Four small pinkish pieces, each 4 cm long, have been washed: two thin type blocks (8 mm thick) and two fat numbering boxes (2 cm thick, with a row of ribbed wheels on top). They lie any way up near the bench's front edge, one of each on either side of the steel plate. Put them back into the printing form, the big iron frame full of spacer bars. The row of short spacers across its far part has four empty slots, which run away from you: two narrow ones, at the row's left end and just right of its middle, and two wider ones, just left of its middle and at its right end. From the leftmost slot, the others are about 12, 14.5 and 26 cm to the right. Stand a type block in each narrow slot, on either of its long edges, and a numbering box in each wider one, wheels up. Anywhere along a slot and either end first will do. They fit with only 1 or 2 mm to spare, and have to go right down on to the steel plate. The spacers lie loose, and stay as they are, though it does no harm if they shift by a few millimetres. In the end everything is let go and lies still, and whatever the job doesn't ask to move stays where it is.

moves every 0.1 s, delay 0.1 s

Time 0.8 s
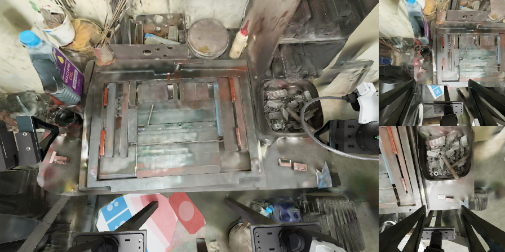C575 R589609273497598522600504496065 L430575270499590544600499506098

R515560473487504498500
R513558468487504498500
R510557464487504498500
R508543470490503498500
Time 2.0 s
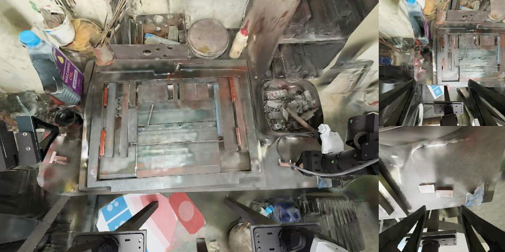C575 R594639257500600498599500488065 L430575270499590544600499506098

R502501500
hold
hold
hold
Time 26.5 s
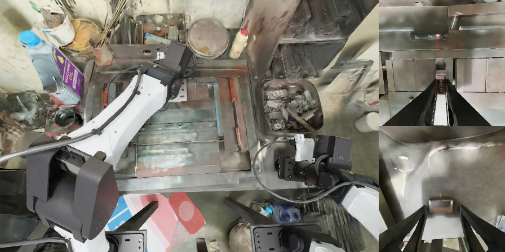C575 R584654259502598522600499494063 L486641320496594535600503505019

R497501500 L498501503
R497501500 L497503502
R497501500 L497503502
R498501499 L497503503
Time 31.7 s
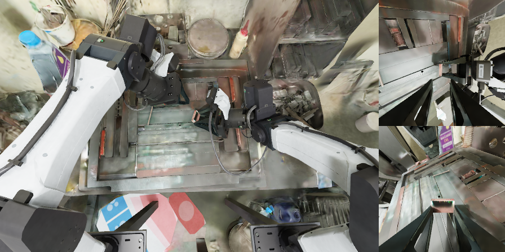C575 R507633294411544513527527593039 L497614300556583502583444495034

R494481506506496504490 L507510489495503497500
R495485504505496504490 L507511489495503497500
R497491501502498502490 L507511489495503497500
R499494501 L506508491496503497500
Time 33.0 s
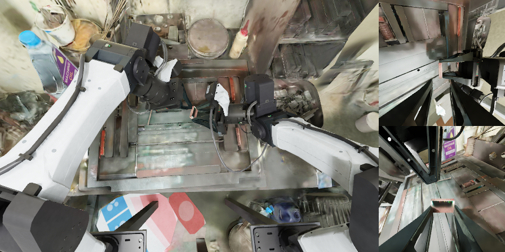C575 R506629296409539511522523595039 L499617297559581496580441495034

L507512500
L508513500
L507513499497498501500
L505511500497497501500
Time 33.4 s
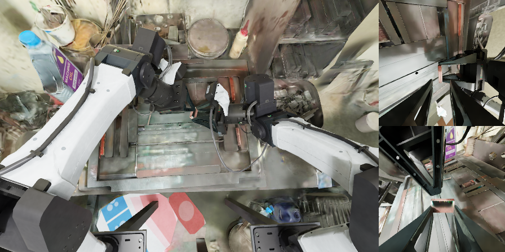C575 R506629296409539511522523595039 L501620297559581496580441493034

L504509501498497501500
L504508500499497501500
L504507500499497501500
L503507500498497501500
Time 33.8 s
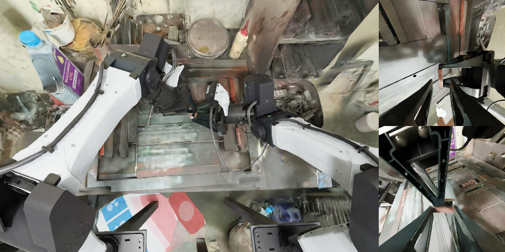C575 R506629296409539511522523595039 L503623297559580495580441494034

L503506501499497501500
L502505501499497501500
L500503501498498502500
L499501501499498502500
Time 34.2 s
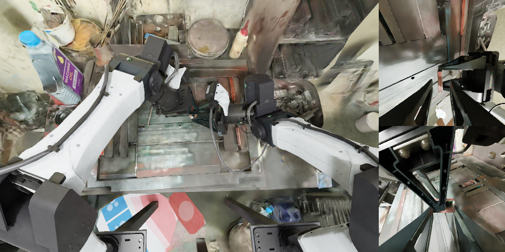C575 R506629296409539512522523595039 L504625297559580495580440494034

L499500502
L499498503
L499498504
L499498503
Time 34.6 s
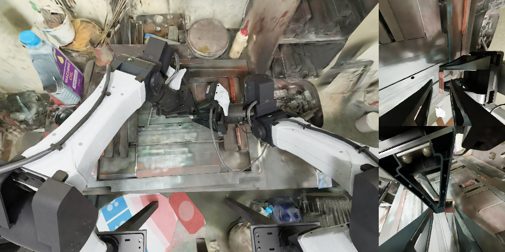C575 R506629296409539512522523595039 L504626296559581494580441495034

L500497503
L500497503
L500497503
L500496503
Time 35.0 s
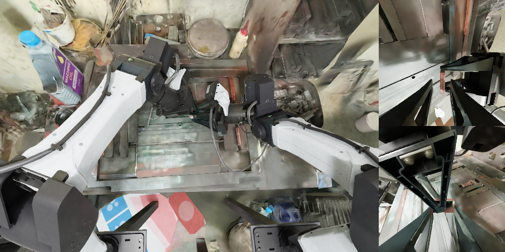C575 R506628296409539512522523595039 L504626296558581495581442497034

L501496503
L501496503
L501497502
hold
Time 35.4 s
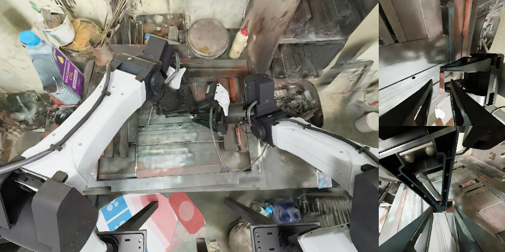C575 R506628296409539512522523595039 L504626297558581496581442496034

hold
hold
L500499500500500499467
L500499500500500499467
L500499500500500499489
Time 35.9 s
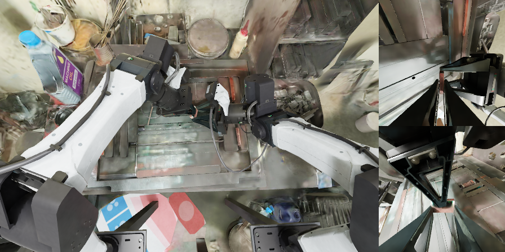C575 R506628296409539512522523595039 L504625297558581496581442496010

L500500500500500500494
L500500500500500500494
L499500500500500500494
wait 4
R500500500500500500517
R500500500500500500517
R500500500500500500515
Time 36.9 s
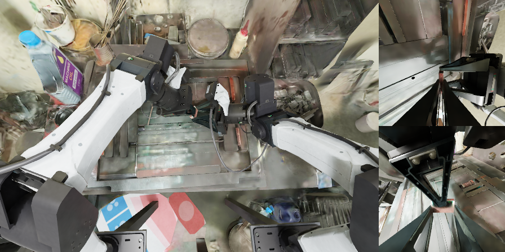C575 R506628296409539512522523595047 L504625297558581496581442496008

hold
R500502499
R500502499
R501502499
R501502499
R510497493
R520492488
R531487486500501499500 L491493504504498503494
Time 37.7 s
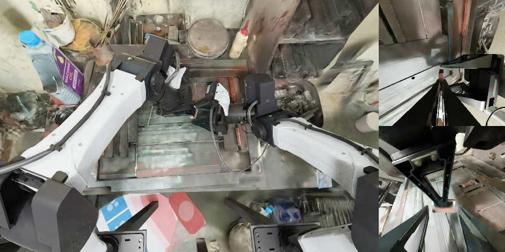C575 R506627295409540511522524595055 L504625297558581496581442496008

R542488487500504498500 L481487509508496506494
R547492487496513493500 L455489519514492517494
R549494486493520488500 L431490529520488526494
R552496486489529482500 L414497535522486533494
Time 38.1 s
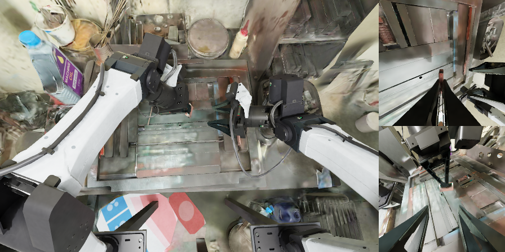C575 R519620292412544517531526592055 L498624300551586504586449496008

R556500490487536478500 L408505534521486537493
R560500496485541477500 L412514529517488537494
R563498502485543476500 L416516525515489536494
R567500502483546475500 L434521518510493528494
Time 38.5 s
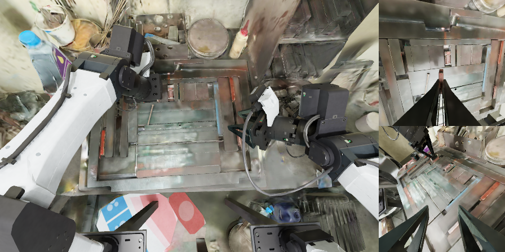C575 R534614286431563536562526574055 L474626312520594528598478503008

R570496503484548473500 L449526512505495520494
R571495502485547473500 L466524505501498513494
R570496501486546473500 L477525500498500509494
R558497502490538478500 L485522495497501507493
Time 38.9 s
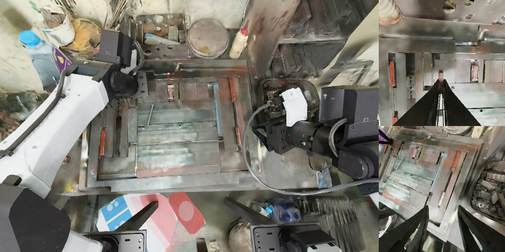C575 R552612283468585542592517536055 L461630318503593538600494508008

R547497503494530482500 L489518495497501505493
R532502503496520488500 L491514495497500504494
R521505504497513492500 L491512496497500504494
R514506503497508495500 L491512495497500504494
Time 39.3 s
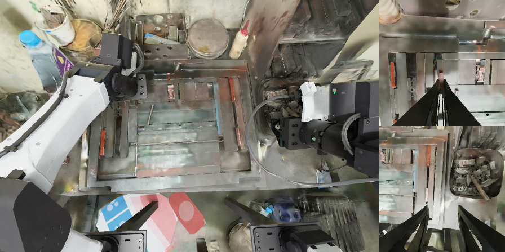C575 R563610283491590542599504511055 L460632318501593537600496507008

R510506503498505496500 L491512496497500504494
R509505503498504496500 L493511496498500503494
R508505503498503497500 L495508497
R506504503498503497500 L498504498
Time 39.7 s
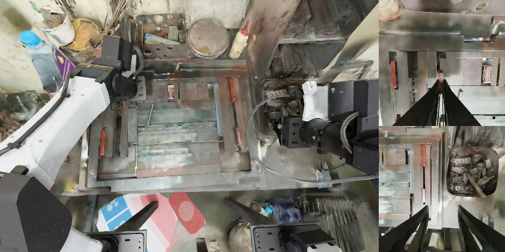C575 R564610283495591542600502508055 L458635317499594535600499507008

R504502501
R502501500
hold
hold
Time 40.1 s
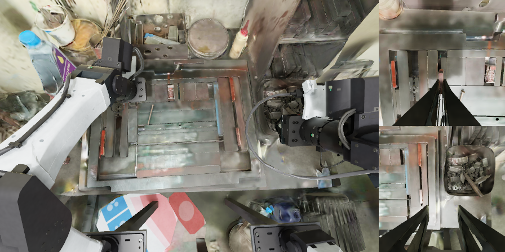C575 R566611283498591541600500505055 L457636317498594535600500507008

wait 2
L499502500
L498504501
L497507501
L497509501
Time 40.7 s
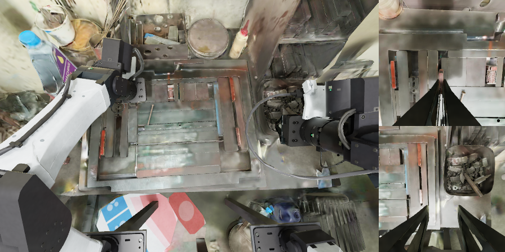C575 R566611283498591541600500505055 L457636317498593536600499507008

L498510500
L499510501
L499506502
L498504503
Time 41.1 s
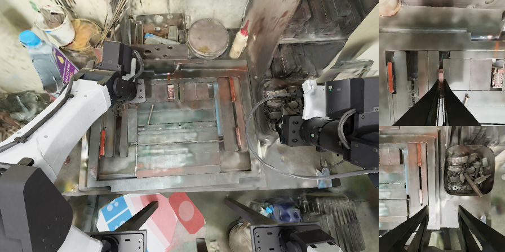C575 R566611283498591541600500505055 L456639318498593536600500507008

L498505503
L497505505
L497505506
L497506507
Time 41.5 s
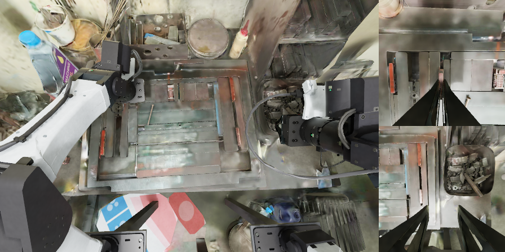C575 R566611283498591541600500505055 L455639318498593536600500507008

L499504507
L500497509
L501496509
L502497509
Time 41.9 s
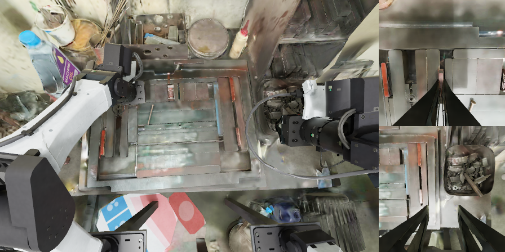C575 R566611283498591541600500505055 L455642318498594533600500507008

L502497508
L501497507
L501497507
L502497507
L501497507
L501497506
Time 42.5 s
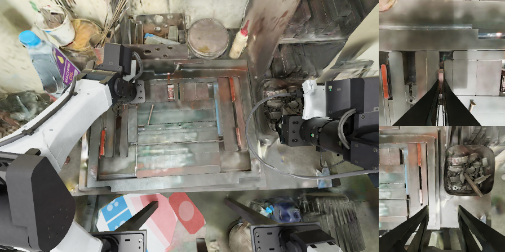C575 R566611283498591541600500505055 L455642318498594534600500507008

L501497504
L501497503
L501497503
L501498502
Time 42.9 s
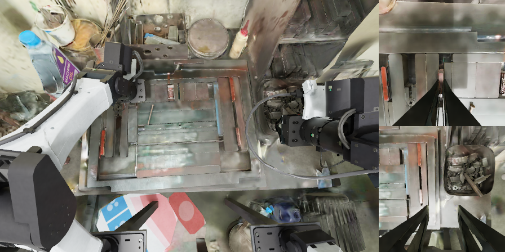C575 R566611283498591541600500505055 L455642319498594535600500507008

L501498501
L501498501
L501497501
L501498501
L501498500
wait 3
L500499500500499501514
L500499500500499501511
L500499500500500500508
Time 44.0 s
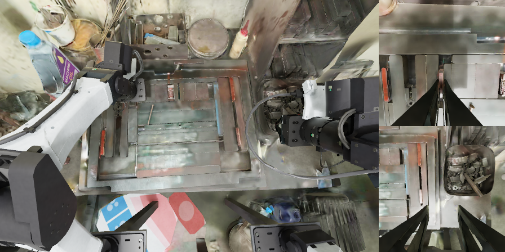C575 R566611283498591541600500505055 L455642320498594535600500507014

hold
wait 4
L501490500502500500500
L501480502504500500500
L500465501504500500500
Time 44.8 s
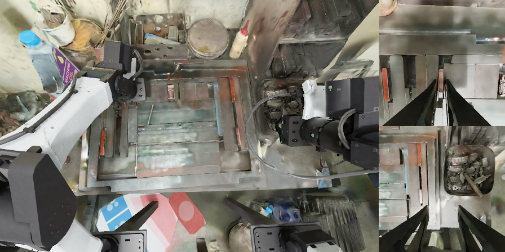C575 R566611283498591541600500505055 L455642320498594535600500507018

L498450502504499500500
L487435502504495499540
L476430501503491497540
L455434494500483496523
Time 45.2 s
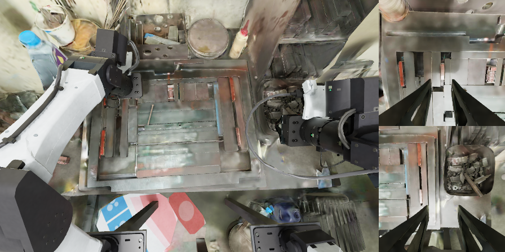C575 R566611283498591540600500505055 L454631318497595531600500509048

L442439489498478494505
L436455482494474492500
L437467478492472491500
L438479472491470489500
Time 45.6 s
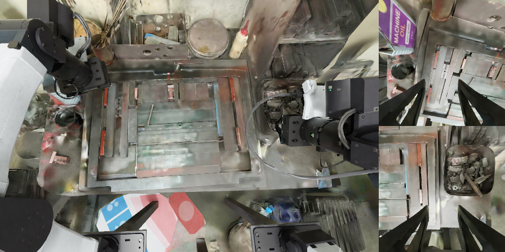C575 R566611283498591540600500505055 L433613311494598521594499533061

L439489468490469488500
L441504461489467487500
L444513458490466487500
L449527451489464486500
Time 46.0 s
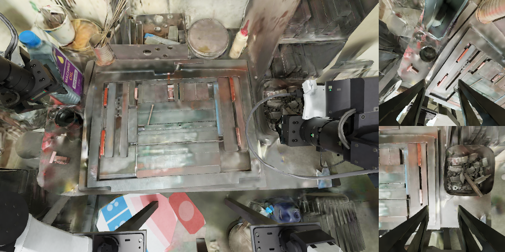C575 R566611283498591540600500505055 L411607297499600508577496564061

L454540445488463484500
L464554442487465483500
L471557446490467484500
L481560451492470485500
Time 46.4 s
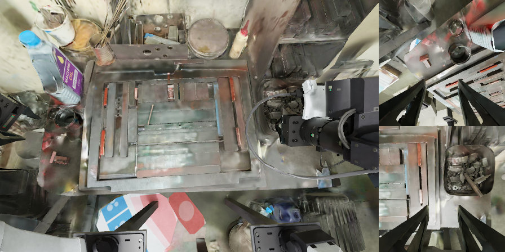C575 R566611283498591540600500505055 L393619279511599498545496589061

L487562453492472485500
L495552464493478487500
L500543473494484489500
L506528485497491492500
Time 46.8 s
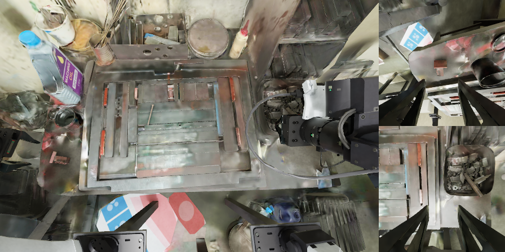C575 R566611283498591540600500505055 L385635265522597497518499598061

L508517491498495494500
L508511495498497495500
L508510496498497495500
L507510495498498496500
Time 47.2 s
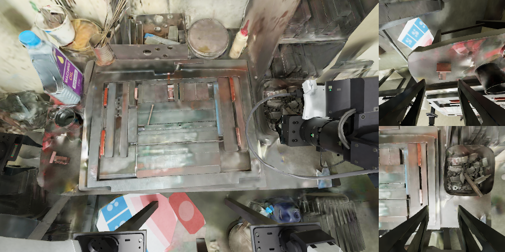C575 R566611283498591540600500505055 L385638264524597497514500599061

L507510496499498496500
L506509495498499496500
L504506497499499497500
L502503498
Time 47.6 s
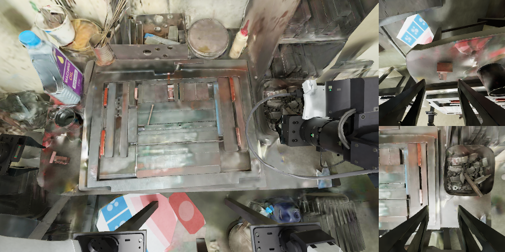C575 R566611283498591540600500505055 L386640263527596496512500599061

hold
hold
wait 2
L502502504501501500500
L504505507502503500500
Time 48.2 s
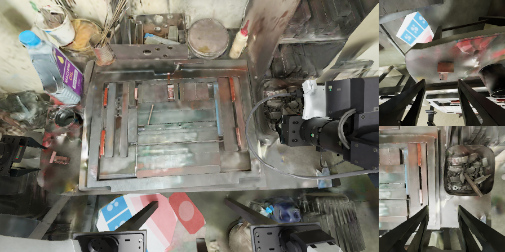C575 R566611283498591540600500505055 L387641263529596496512500599061

L507511508502503499500
L509514506501503499500
L509513505500503499500
L509512503500503499500
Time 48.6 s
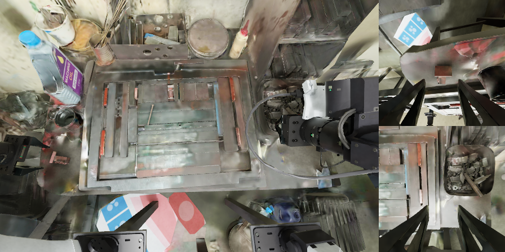C575 R566611283498591540600500505055 L387644264528596498512498599061

L507510503
L507510502
L507509503
L506507502
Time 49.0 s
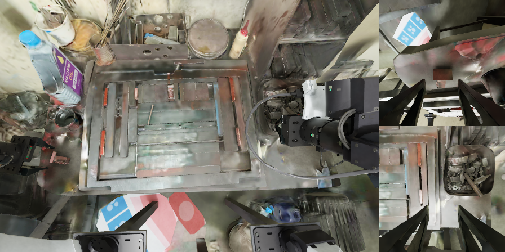C575 R566611283498591540600500505055 L388647264528596498513498599061

L506507502
L506508503
L505507503
L505504502
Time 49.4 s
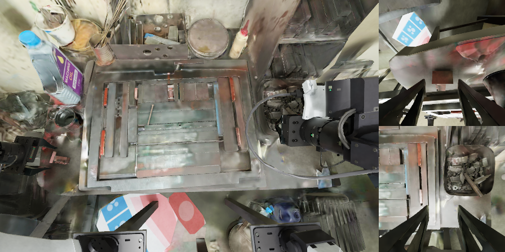C575 R566611283498591540600500505055 L389649264528596498513498599061

L504502502
L504501502
L503501503
L503501503
L503501503
L502501502
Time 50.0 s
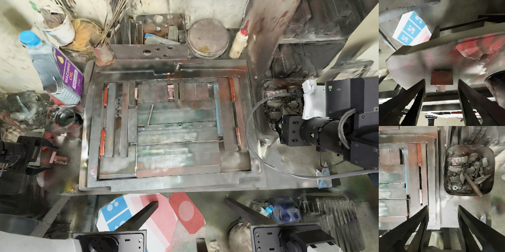C575 R566611283498591540600500505055 L390650264529596498514498599061

hold
hold
hold
L499500500500500500460
